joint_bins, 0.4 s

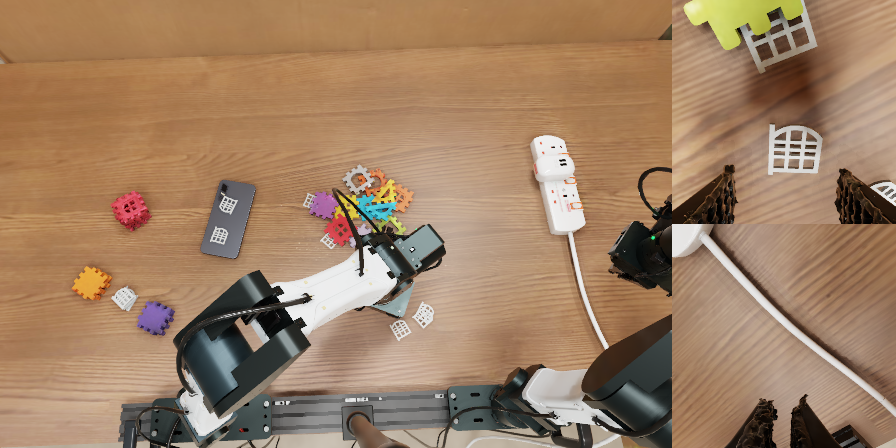R joints -42 90 71 -71 0 -1, 202 -427 144, -1 1 -100, -67 -75 0, 6. L joints -56 112 70 -47 0 -33, 194 -41 34, 1 -3 -100, -40 -92 3, 46. Camera 33 32 908, 33 0 -94, -4 -100 -1

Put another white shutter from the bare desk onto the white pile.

128 128 128 128 128 128 15 128 132 128 131 128 128 137
